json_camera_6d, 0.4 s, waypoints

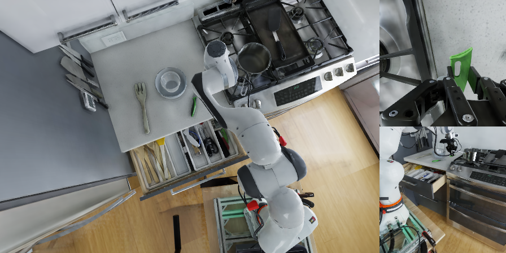R 120 -268 1013, 9 1 100, -97 23 9, 26. Camera 1017, -1 -18 -98
{"arm": {"position": [0.120, -0.268, 1.013], "rotation": [0.229, 0.973, -0.035, -0.969, 0.232, 0.089], "gripper": 0.026}}

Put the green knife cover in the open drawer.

{"arm": {"position": [0.124, -0.259, 1.005], "rotation": [0.214, 0.976, -0.047, -0.970, 0.218, 0.106], "gripper": 0.000}}
